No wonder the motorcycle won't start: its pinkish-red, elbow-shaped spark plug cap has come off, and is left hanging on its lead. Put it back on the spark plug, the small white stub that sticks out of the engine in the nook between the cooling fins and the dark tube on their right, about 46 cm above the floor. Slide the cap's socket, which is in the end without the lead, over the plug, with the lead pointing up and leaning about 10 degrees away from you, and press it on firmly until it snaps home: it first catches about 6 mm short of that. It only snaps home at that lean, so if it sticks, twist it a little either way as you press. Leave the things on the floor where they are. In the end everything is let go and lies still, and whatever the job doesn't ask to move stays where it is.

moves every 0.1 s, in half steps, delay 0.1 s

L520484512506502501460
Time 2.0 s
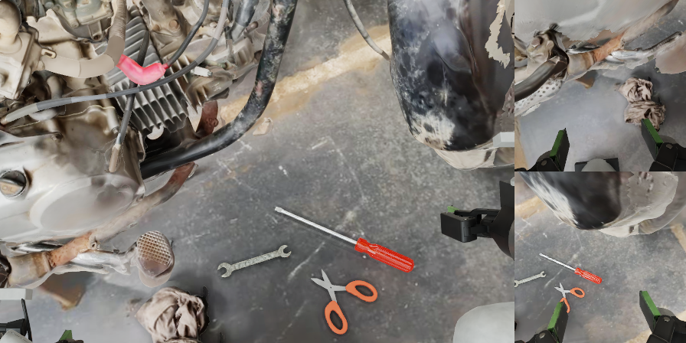C570 R573701310496588547599499511088e574655160 L425702266491588546599503512088e419686124

L540466526510502502460
L569446542516502503460
L583434555519504506460
L586430562521504506466
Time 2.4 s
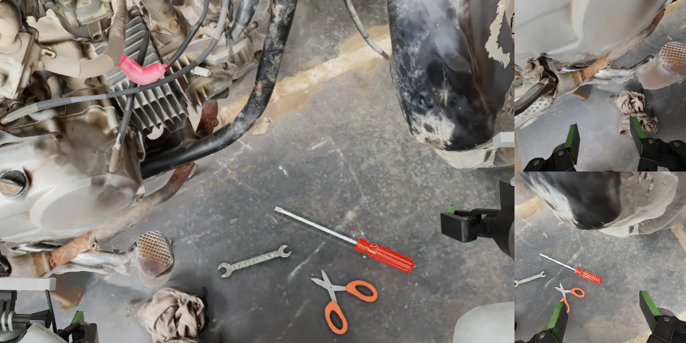C570 R573701310496588547599499511088e574655160 L435693273491583555599505510060e420680126

L579432565522504504476
L564430578522504504485
L554430586522504504495
L538434597520504504500
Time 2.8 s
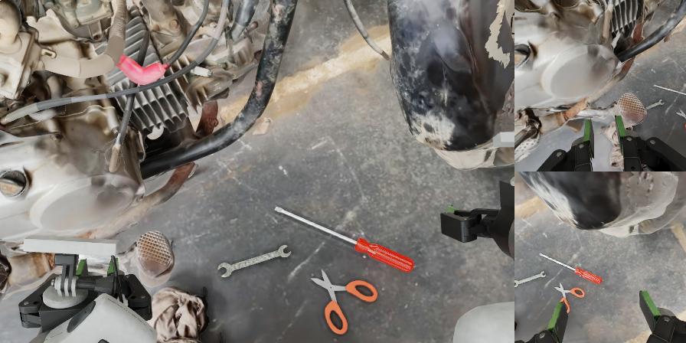C570 R573701310496588547599499511088e574655160 L450678288490572568600507507030e426668133

L528436604520504504500
L519442600517504505500
L516446593515502505500
L511460569512502502500
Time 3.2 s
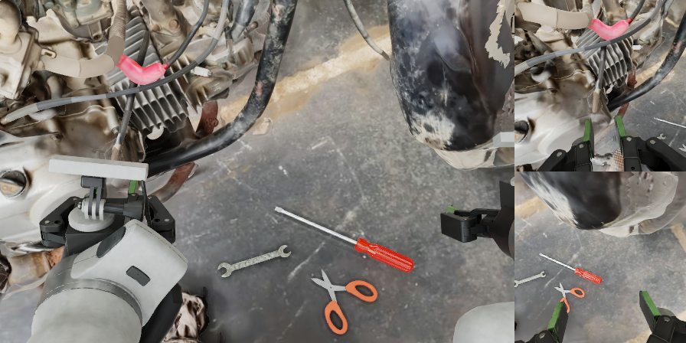C570 R573701310496588547599499511088e574655160 L456665308490562578599509505030e434655145

L508470553508502502500
L504488523
L502496509
hold
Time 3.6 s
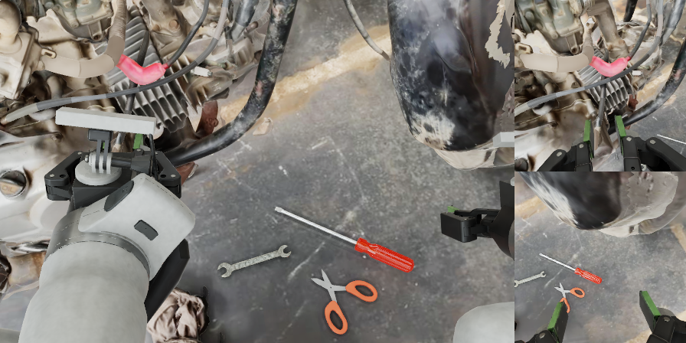C570 R573701310496588547599499511088e574655160 L457660317491558581599510504030e437649152

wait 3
L500494502495510513496
L501490506491522525500
L506482513482536539500
L507480518476548550500
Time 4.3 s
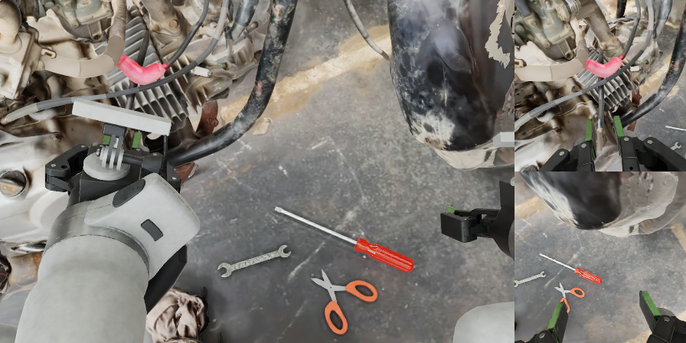C570 R573701310496588547599499511088e574655160 L457659318491560580597525492026e435647155

L506476520473550554500
L505476517475550552500
L506478520475550552500
L506478520475550554500
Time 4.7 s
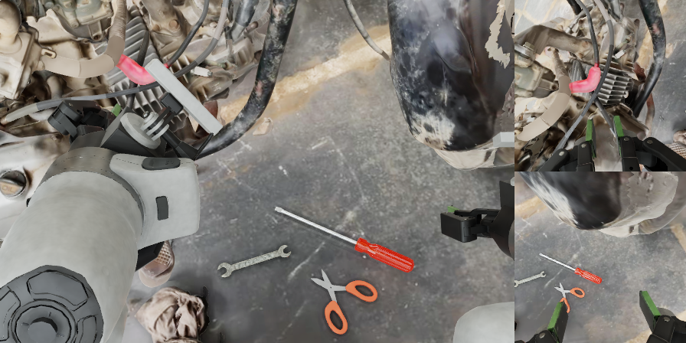C570 R573701310496588547599499511088e574655160 L459654321492571570568555452026e426638166

L505478525475548554500
L507480528477548555500
L508482532475550554500
L509482535475548554500
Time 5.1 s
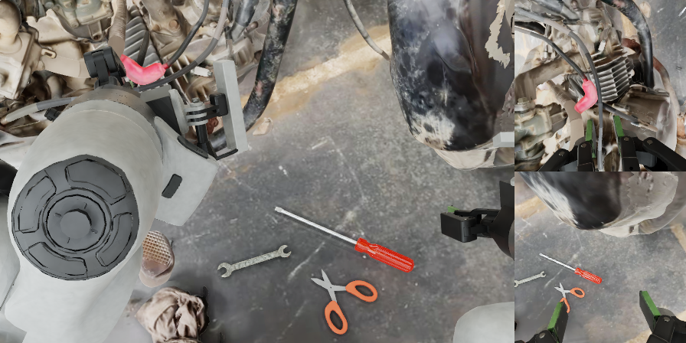C570 R573701310496588547599499511088e574655160 L460650326486578561518563424026e423632180

L507486536475548554500
L506490534477550555500
L501500527480542547500
L496508520482534541500
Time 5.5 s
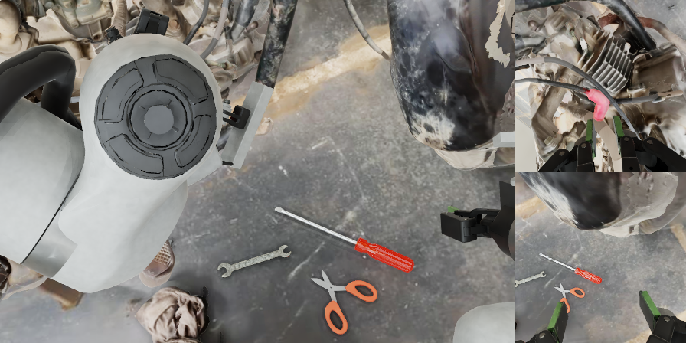C570 R573701310496588547599499511088e574655160 L461648333474580554465545418026e423629195

L495512513486526530500
L496510511490520520500
L497504505496510511500
hold
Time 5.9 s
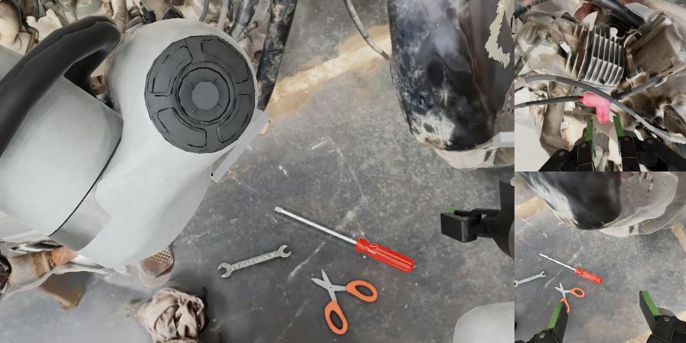C570 R573701310496588547599499511088e574655160 L460650336468579552443528423026e424629200

hold
hold
hold
L497506504498498500500
L495508507498496502500
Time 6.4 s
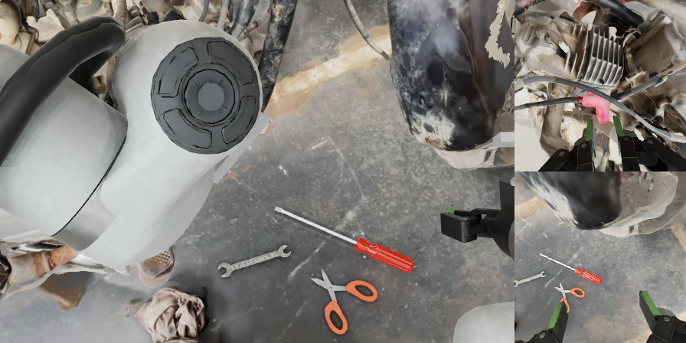C570 R573701310496588547599499511088e574655160 L460651336467579552443528422026e424629200

L495506507
L496506507500498500500
L495508505
L495510507
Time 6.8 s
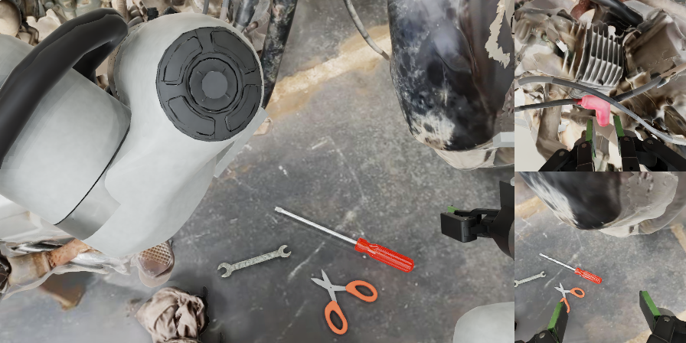C570 R573701310496588547599499511088e574655160 L459652337465579551445527421026e424629202

L496512509
L496510507
L497508505
L495508505
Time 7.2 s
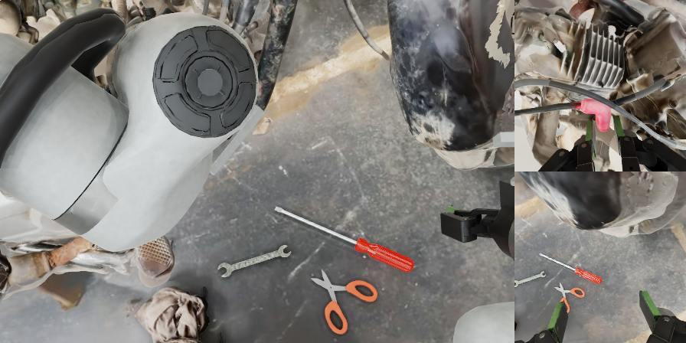C570 R573701310496588547599499511088e574655160 L458654338466579551445526421026e424629202

L495510507
L496508507
L497506505
L497506505
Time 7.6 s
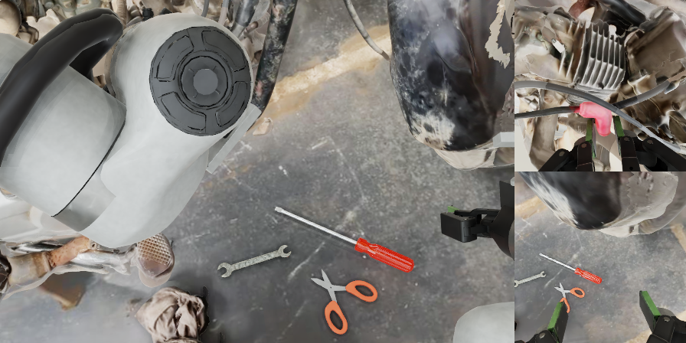C570 R573701310496588547599499511088e574655160 L457656339466579551445527421026e424629202

L497506504
L499504504
hold
hold
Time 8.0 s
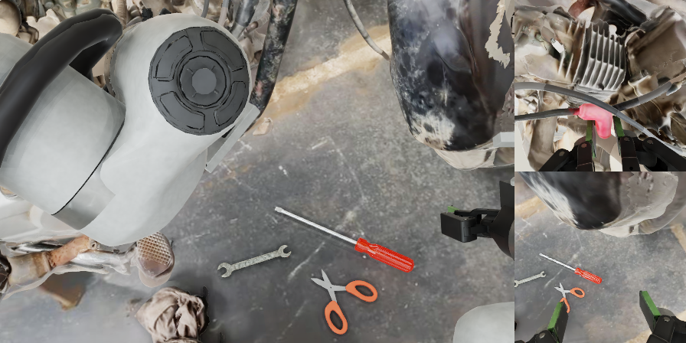C570 R573701310496588547599499511088e574655160 L457656340466579551445527421026e424629203

L500500502500498500474
L500502502500498500474
L504500503500500500478
L508498502500500500483
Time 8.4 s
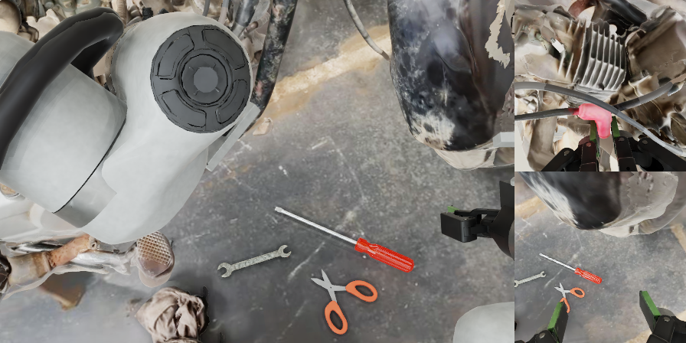C570 R573701310496588547599499511088e574655160 L457656340465579551445527421017e424629203

L516494503502500498483
L520492502505500497483
L523488496508500491490
L524486493511500486490
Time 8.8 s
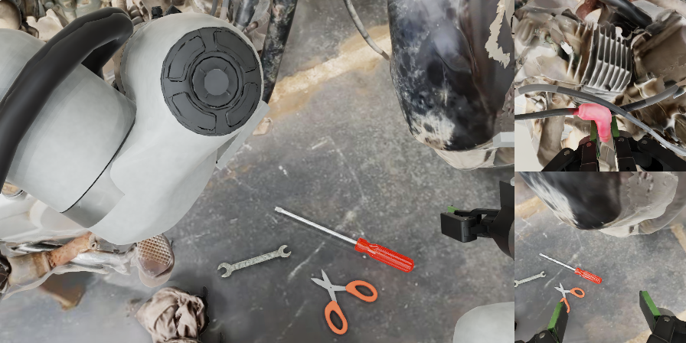C570 R573701310496588547599499511088e574655160 L460655341467578553446530422017e424629203

L536480485519502477490
L544478482524502470490
L547490479527502467490
L543502480527502467490
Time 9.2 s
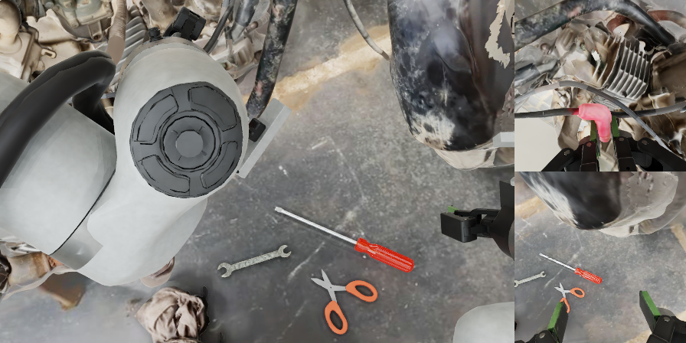C570 R573701310496588547599499511088e574655160 L469650338481574564452550428017e423629194

L538516483529502467490
L533522486529502465490
L529532489529502465490
L526536491527502465490
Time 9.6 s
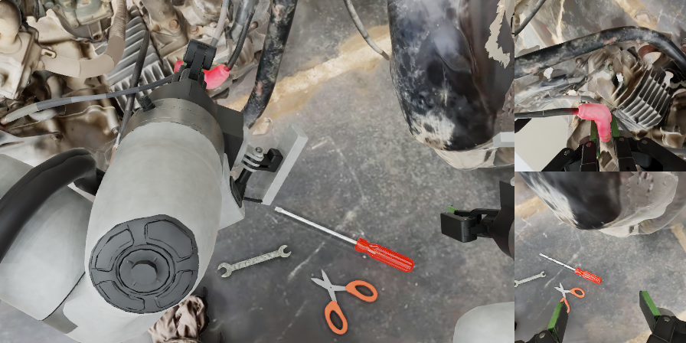C570 R573701310496588547599499511088e574655160 L477653335500561579468575442017e421631182

L523540496529502465490
L522542502531502465490
L518550514529500467490
L516548520526500471490
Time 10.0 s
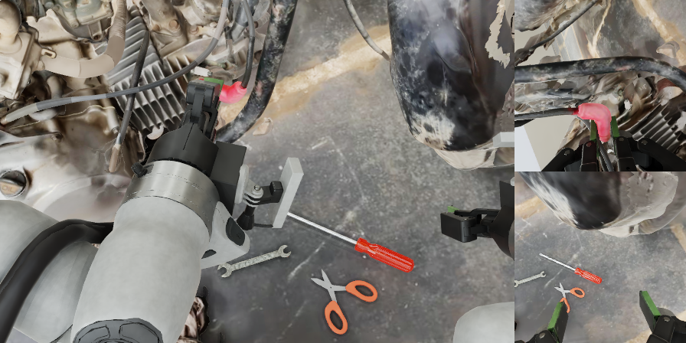C570 R573701310496588547599499511088e574655160 L483662335515542590489591460017e427634176

L509528516518500483490
L506532520515498485490
L511536525518498479490
L505554536518500481490
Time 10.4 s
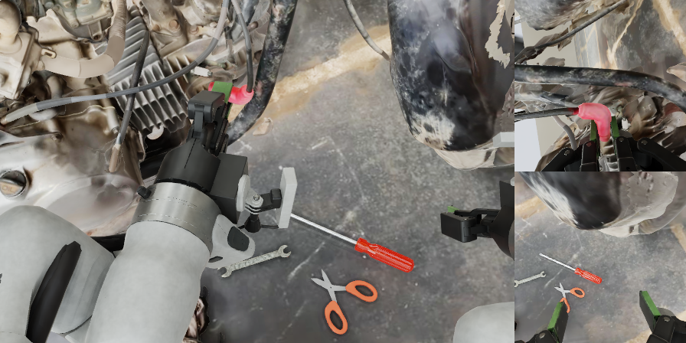C570 R573701310496588547599499511088e574655160 L486669339521526594504596472017e446638179

L499548536513500486490
L506522530508500491490
L502520529505500495490
L496516528e475476542
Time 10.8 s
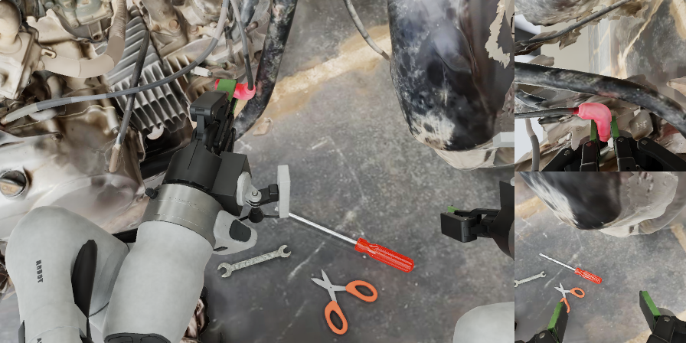C570 R573701310496588547599499511088e574655160 L486678346523517596513597480017e462644189

L497514526
L498506520
L499504514
L499504506
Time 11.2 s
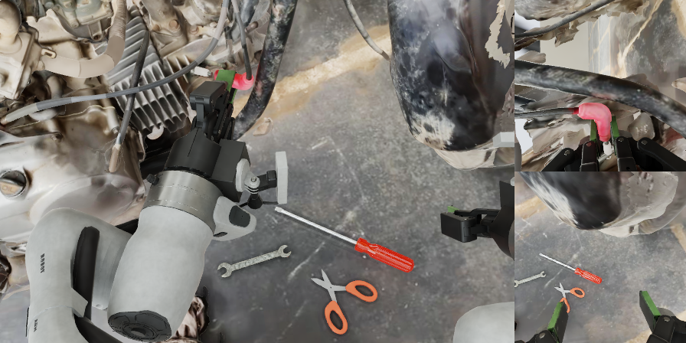C570 R573701310496588547599499511088e574655160 L486681351523517596513597479017e458640196

L497502504
hold
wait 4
L498500502496504499490
L494500501495510497490
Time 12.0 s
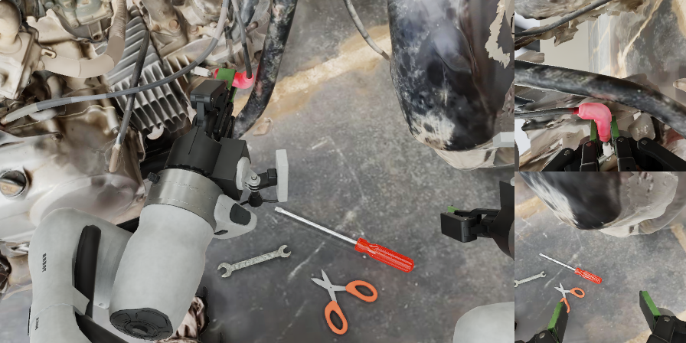C570 R573701310496588547599499511088e574655160 L486681351523518596513597479017e456640198

L489500502494508499490
L489502504
L494502499498500502490
L489504502
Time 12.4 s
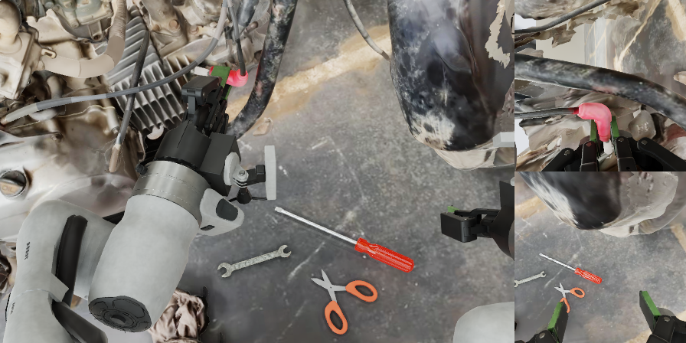C570 R573701310496588547599499511088e574655160 L484681352527520594513596476017e449636201

L487504502
L491506502496502499490
L500500500500500500490
L500500500
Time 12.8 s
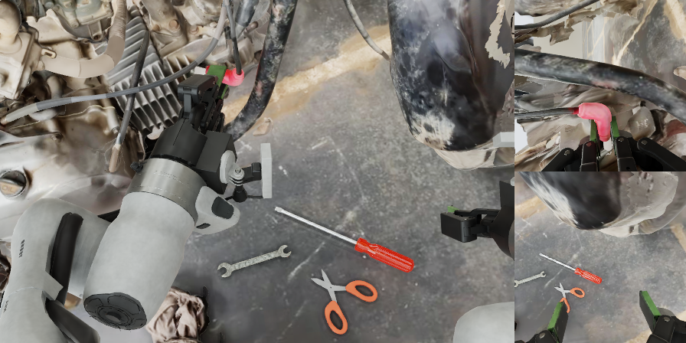C570 R573701310496588547599499511088e574655160 L483681352526522594512596474017e448635201

L500500498
L496500497
L499500496
hold
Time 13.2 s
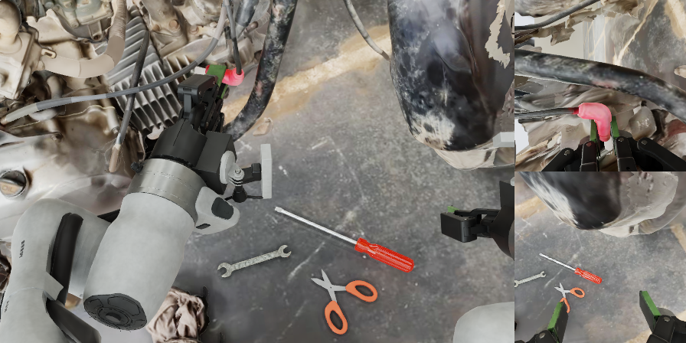C570 R573701310496588547599499511088e574655160 L483681352526521594512596475017e448635201

hold
hold
L500504498496498497490
L502506498496494497490
L502504498498494500490
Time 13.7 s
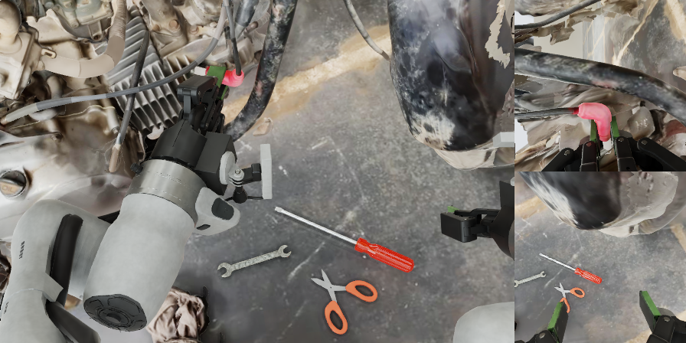C570 R573701310496588547599499511088e574655160 L483681352526522594513596474017e448635200

hold
L495502503498496500490
L491502504
L493500505
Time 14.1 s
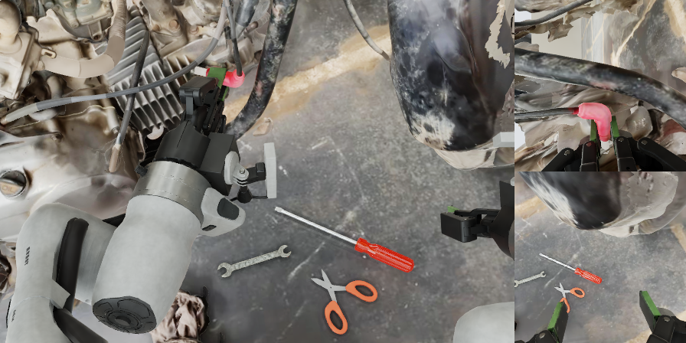C570 R573701310496588547599499511088e574655160 L483682352523523595514596474017e451636199

L493500505
L491502504
L491502504
L493502503
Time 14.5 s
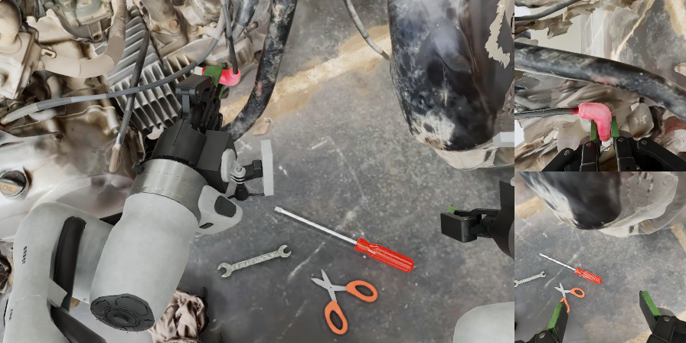C570 R573701310496588547599499511088e574655160 L481682352523523595514595474017e450636199

L495502503
L496500501
L496500501
L496500501
L496500501
L496500501
L496500501
L498500498500498500514
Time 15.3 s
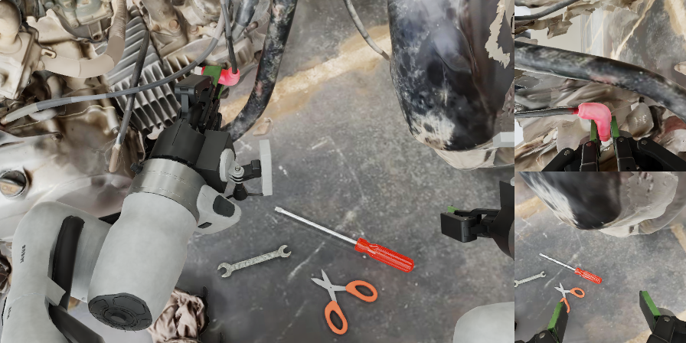C570 R573701310496588547599499511088e574655160 L481682353523523595514595474017e450636199

L500500492500498498510
L504498493504490499510
L507500493506482499500
L511502498511474498500
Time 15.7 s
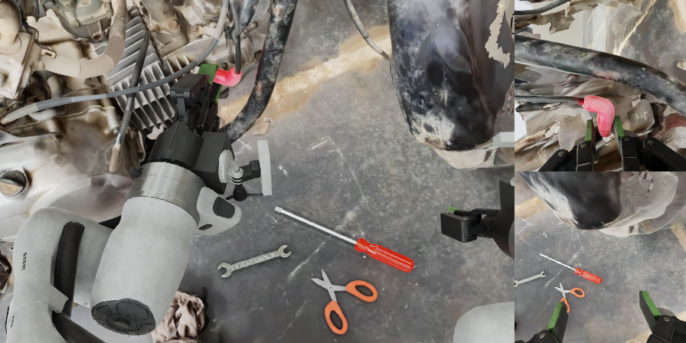C570 R573701310496588547599499511088e574655160 L480681352519521596516596476027e455640196

L513500498515470499500
L510502502515468499500
L512502502515468499500
L510500502513476498500
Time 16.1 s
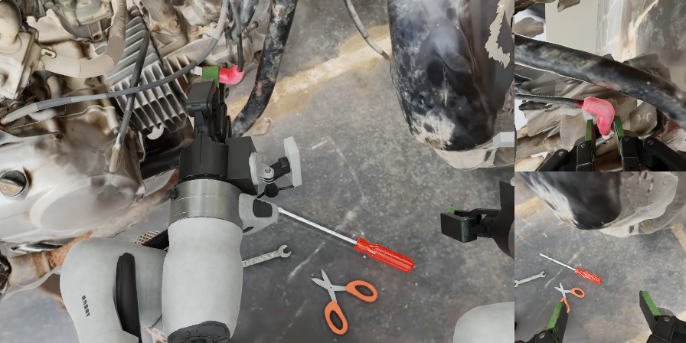C570 R573701310496588547599499511088e574655160 L481681352497511599520597490027e478660187

L507502504511480498500
L503502505504490499500
L505502503
L504502503
